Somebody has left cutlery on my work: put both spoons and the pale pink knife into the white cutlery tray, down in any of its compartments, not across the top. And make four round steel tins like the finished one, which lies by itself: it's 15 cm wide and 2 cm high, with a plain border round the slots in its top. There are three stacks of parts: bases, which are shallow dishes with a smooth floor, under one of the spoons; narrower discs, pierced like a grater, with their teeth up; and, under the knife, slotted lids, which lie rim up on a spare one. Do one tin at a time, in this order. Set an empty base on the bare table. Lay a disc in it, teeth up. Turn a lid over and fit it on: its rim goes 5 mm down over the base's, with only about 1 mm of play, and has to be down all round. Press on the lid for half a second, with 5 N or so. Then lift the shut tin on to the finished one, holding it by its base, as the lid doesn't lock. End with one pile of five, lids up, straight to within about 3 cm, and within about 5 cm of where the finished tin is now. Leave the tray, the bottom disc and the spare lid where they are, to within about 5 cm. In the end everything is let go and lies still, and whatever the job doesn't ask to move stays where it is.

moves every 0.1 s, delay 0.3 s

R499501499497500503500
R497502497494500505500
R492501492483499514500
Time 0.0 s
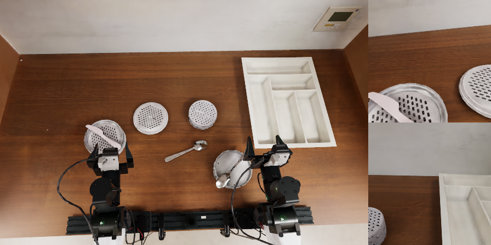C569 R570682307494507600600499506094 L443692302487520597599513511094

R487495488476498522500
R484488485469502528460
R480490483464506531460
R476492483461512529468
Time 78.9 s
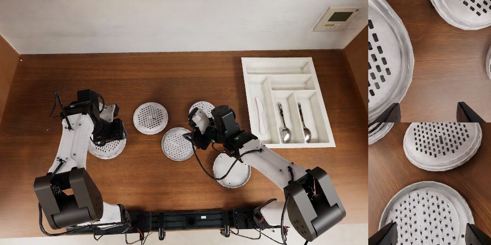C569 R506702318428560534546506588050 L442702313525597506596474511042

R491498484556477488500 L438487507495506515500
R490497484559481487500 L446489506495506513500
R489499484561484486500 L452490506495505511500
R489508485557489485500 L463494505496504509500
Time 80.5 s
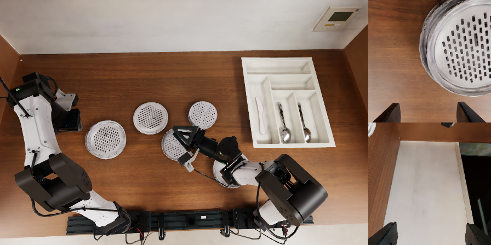C569 R495686312411500546500400500050 L409691315501600498600499505042

hold
hold
hold
hold
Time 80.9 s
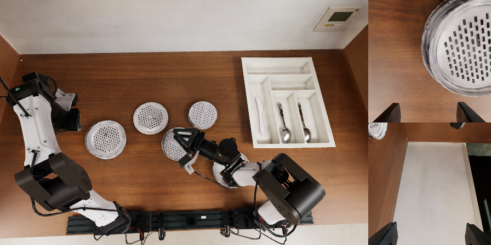C569 R496688312411503546498400502050 L409691315501600498600499505042

L501505501
R500498500 L501510501
R500498500 L503524500
R500498500 L505538498
R500498500 L507546494497500499500
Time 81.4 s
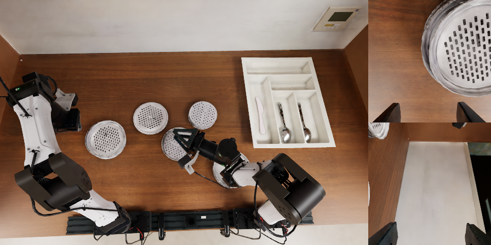C569 R496689312411503546498400503050 L409691316500600499600500505042

R500498500 L508543494497499499500
R500498500 L508536493497499498500
R500498500 L507531493497499498500
R500498500 L506527494497499498500
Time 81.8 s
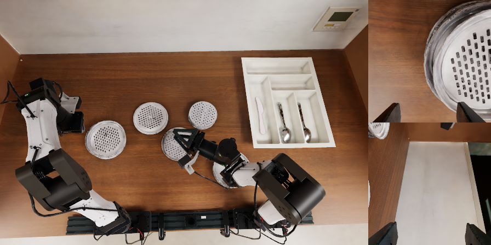C569 R496689312411503546498400503050 L408703317500600501600500505042

L507525494497499498500
L507522494
L507517494
L507515495
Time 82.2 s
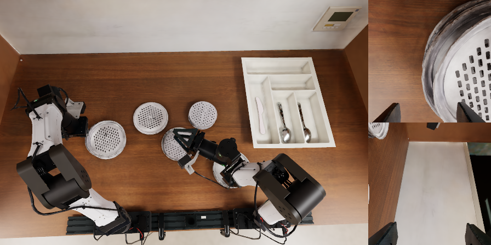C569 R496688312411503546498400503050 L408711317500600500600500505042

L507515495
L507516495
L507516494
L507514495
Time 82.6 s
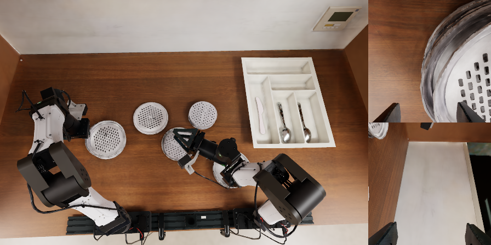C569 R496688312411503546498400503050 L408714317500600500600500505042

L507513494
L506510495
L507509494
L507508495
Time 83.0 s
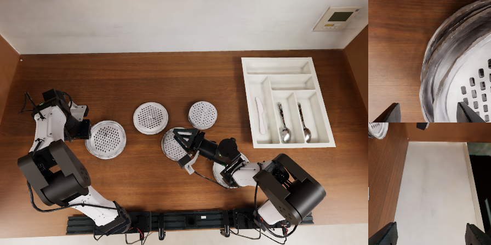C569 R496688312411503546498400503050 L408717317500600500600500505042

L507507495
L506507495
L506507495
L505505496
L503503498
